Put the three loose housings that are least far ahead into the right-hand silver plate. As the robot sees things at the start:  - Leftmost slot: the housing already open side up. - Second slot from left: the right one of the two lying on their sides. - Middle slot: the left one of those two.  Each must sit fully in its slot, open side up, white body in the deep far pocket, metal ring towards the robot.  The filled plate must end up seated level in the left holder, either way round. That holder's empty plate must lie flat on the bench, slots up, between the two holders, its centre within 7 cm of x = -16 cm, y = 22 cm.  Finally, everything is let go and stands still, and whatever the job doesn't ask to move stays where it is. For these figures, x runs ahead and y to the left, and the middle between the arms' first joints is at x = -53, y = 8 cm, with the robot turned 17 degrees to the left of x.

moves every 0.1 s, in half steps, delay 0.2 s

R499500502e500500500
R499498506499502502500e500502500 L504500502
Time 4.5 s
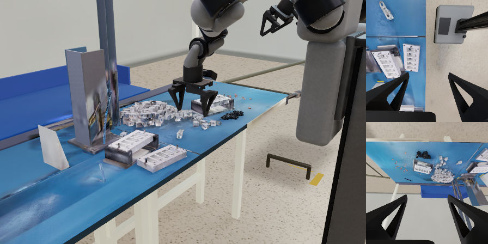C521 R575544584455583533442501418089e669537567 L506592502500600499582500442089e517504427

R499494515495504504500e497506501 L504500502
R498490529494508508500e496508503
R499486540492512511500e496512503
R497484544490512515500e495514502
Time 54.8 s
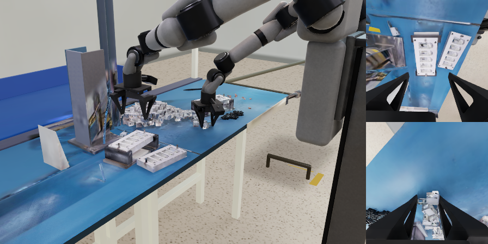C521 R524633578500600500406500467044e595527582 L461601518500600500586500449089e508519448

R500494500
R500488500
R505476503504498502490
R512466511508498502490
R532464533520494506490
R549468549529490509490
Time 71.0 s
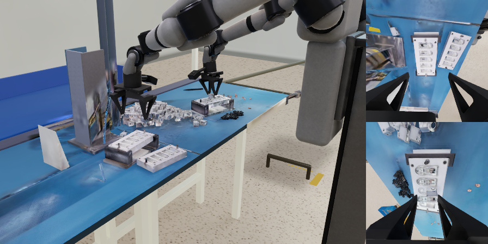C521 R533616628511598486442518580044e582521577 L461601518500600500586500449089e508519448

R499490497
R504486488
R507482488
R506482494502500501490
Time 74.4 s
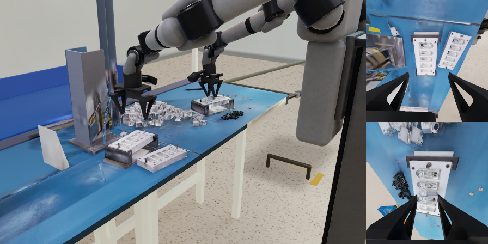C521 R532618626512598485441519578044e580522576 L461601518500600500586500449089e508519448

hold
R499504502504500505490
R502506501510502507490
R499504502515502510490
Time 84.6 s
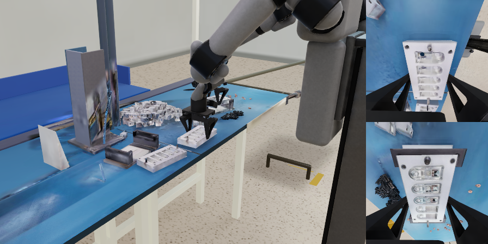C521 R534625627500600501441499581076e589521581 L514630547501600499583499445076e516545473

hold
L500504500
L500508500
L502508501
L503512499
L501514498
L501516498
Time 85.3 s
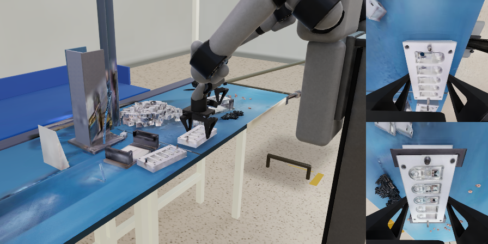C521 R534625627500600501441499581076e589521581 L514631547501600499583499445076e516545473

L501514503
L503512504
L500512504502502501490
L500500500500500500490
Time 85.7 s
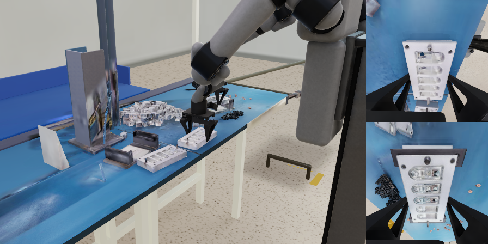C521 R534625627500600501441499581076e589521581 L514632546500600498584499445076e516546473

L500500500
L504504497
L502504496
L501504498500500500514
L501504498500500500512
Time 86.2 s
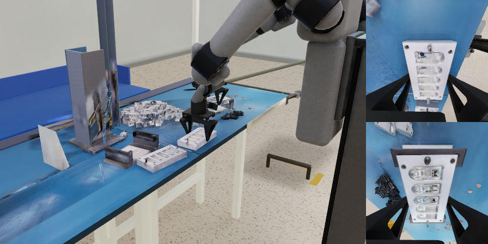C521 R534625627500600501441499581076e589521581 L514632547500600498584499445076e516546473

L501504498500500500512
R500502500 L502504496
R500496500 L502498496
R500492500 L501492498
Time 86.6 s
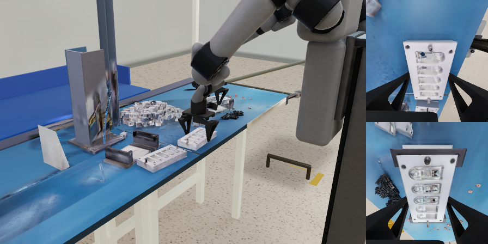C521 R534625627500600501441499581076e590521581 L513632547500600498584499445086e516546473

R498480499 L496478498
R502470501 L489466494
R502454508 L470458479
R502440517502502501490 L456456467
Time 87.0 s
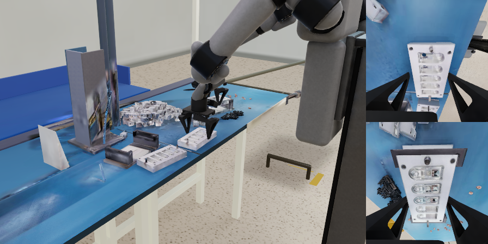C521 R533624625500600500440500580076e591520581 L513628548499600500583501444087e515544472

R497440501502490501490 L428458452496496498500
R495448484502478501490 L411456450
R488468450500456500490 L400456444498496499500
R485482431500440500490 L401458443
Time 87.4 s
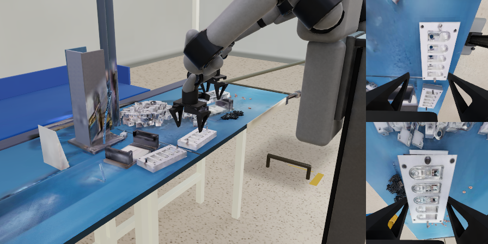C521 R531616620499600500432500573076e593514582 L500620541499600499584500446087e511536465

R482490423503430499490 L401458443499496497500
R479492421504428500490 L402458441
R473490420506428501490 L398460436498494499500
R466490411505426503490 L400460437498494499500
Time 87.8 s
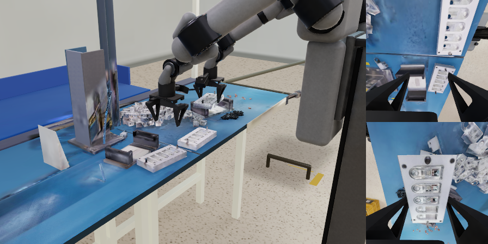C521 R527616602501600498408502538076e594510582 L484612533500600500584500446087e508528457

R461492407503424504490 L415464448
R464494410503424504490 L429470455
R467496414504424502490 L453480468
R466498411504424502490 L469486477
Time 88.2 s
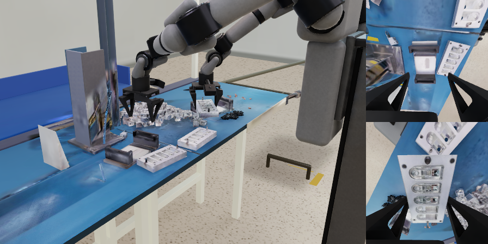C521 R520617578500600499403500477076e588509578 L463604522499600500585501448087e507521452

R462498409503428504490 L487494486
R463500417504430502490 L498498492
R473510440504446502490 L500500496
R480518457502462501490 L500498496
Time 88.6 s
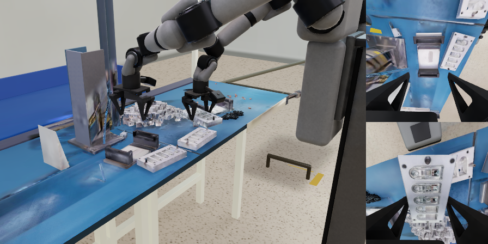C521 R515617558500600499425499433076e581510573 L459602519499600500586500448087e507520451

R491518484500480500490 L500500496
R493514510 L500500496
R495506522 L500498496
R497500523 L499498497
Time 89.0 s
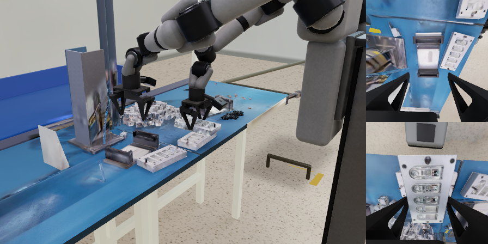C521 R511621547500600498445499416076e574514568 L459602519500600499586500448087e507520451

R497496519
R497496519
R497496519
R497496519
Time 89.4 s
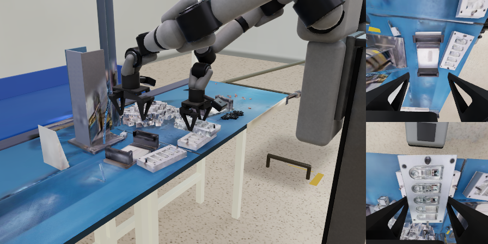C521 R511621548500600499445499417076e574514567 L459602519500600499586499449087e507520451

R496496516
R498496512
R499498511
R499498506
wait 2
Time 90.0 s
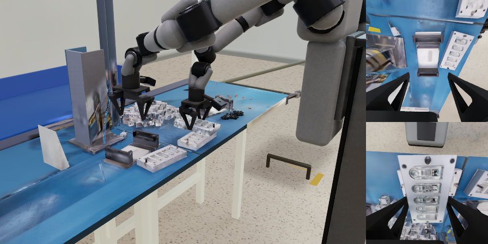C521 R511621549500600499444499417076e574514568 L459602519500600499586499449087e507520451

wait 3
R499504497
R500508496
R500508496
R501512494
R500514491
R500514487
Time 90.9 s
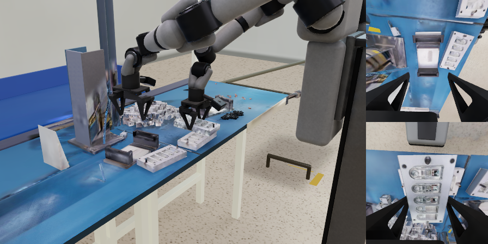C521 R511622550500600500444500417076e574515568 L459602519500600499586499449087e507520451

R500514484
R498516487
R498516490
R499516493
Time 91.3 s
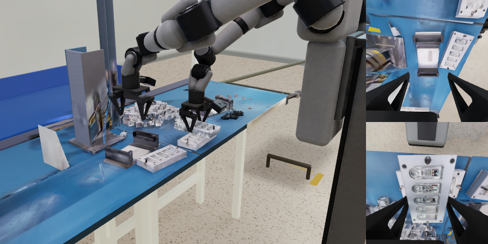C521 R511624549500600500444500417076e574516567 L459602519500600499586499449087e507520451

R498516492
R499512493
R500512491
R498514490
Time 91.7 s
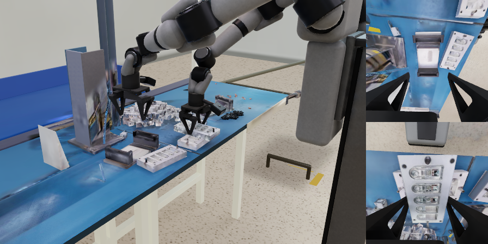C521 R511626549500600500444500417076e573518567 L459602519500600499586499448087e507520451

R499514493
R499512493
R498512492
R498510492
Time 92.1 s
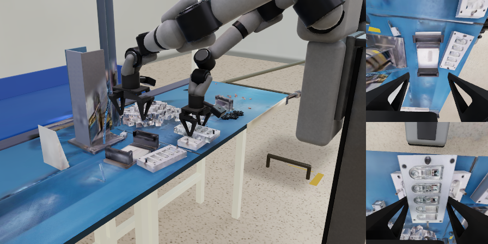C521 R511627549500600500444500417076e573519566 L459602519500600499586499448087e507520451

R500500500
R500500500
R501502498
R500502496
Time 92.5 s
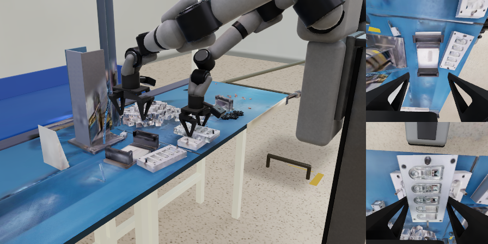C521 R511628549500600500444500417076e573519566 L459602519500600499586499448087e507520451

R499502497
R500502496500500500514
R500502496500500500512
R501502498500500500511
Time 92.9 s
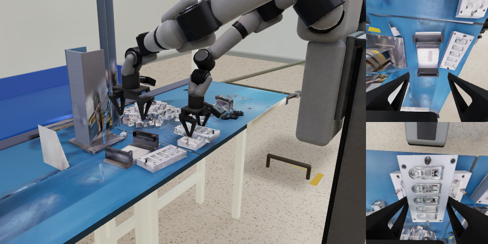C521 R511628549500600500444500417076e573519566 L459602519500600499586499448087e507520451

R503504499
R504504497
R503504499
R503504499
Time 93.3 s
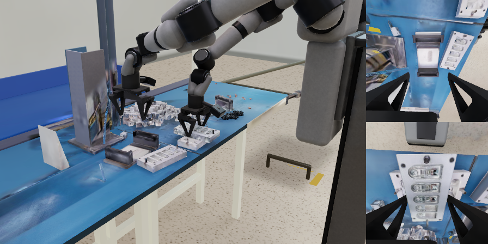C521 R511627549499600500444499417086e573519566 L459602519500600499586499448087e507520451

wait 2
R502496501
R502492501
R501482498
R501474503
R506464510501504498500
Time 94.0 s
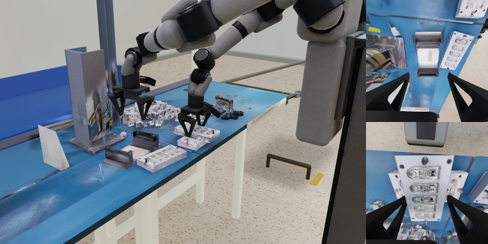C521 R510627548499600499445499417086e573518566 L459602519500600499586499448087e507520451

R511458517501506498500
R526458541503516499500 L509502505500506500500
R541462563504526497500 L518504509500514500500
R564466589505536496500 L539508521500532500500
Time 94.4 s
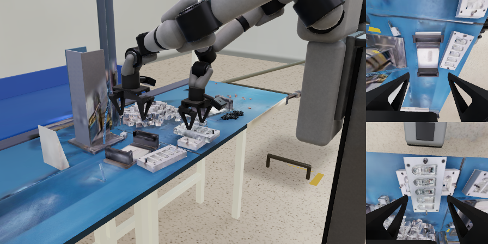C521 R511619549498600498443497418086e576513569 L459602519500600499586499448087e507520451

R571466604504542497500 L557512528500546500500
R579466610502544496500 L575516538500562500500
R577466610501546498500 L581516543499570502500
R576464604501546498500 L588516547500574500500
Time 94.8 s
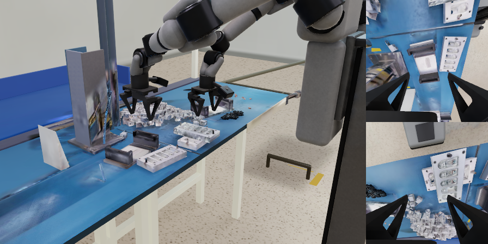C521 R523613565499600499425499434086e588504577 L468603524501600500569499428087e508519450

R578464601501544498500 L588516547500574500500
R577464602501544498500 L593516552500576500500
R578466601501546498500 L593516555500576500500
R568470589500540500500 L593516555501574498500
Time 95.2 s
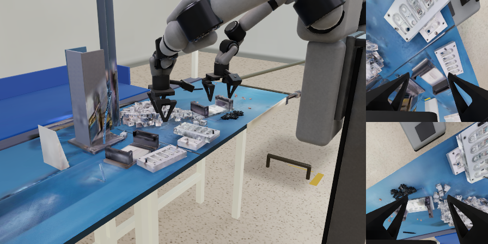C521 R538606585500600500409500460086e603496582 L484606532500600499524499403087e508520452

R563474577501534498500 L593516555503574499500
R547482552499524497500 L580524545502566501500
R533488536499518497500 L573528541500558500500
R517494516499510497500 L553528533501540498500
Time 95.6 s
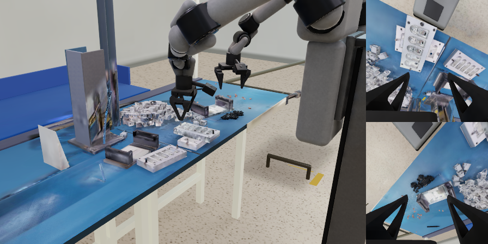C521 R550600602499600500401499484086e614492583 L502609542500600499471499404087e508523460

R507498504 L540528523502526496500
L522526510501512498500
L512524502
L508516502
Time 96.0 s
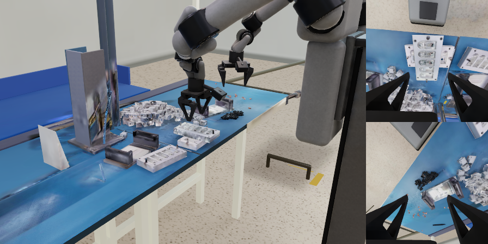C521 R552600604499600500401499489086e616491583 L511613548500600500447499415087e509526467

L506508501
L508506502
L508506502
L508504502
